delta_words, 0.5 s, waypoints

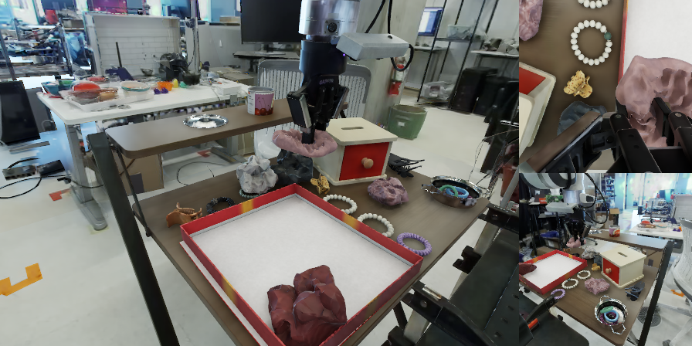R 107 191 517, 1 100 -1, -74 0 -67, 30. Camera 336, 2 46 89, 100 -4 0

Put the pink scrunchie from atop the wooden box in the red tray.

R left 50 down 84 near 75 tipaway 0 close 30
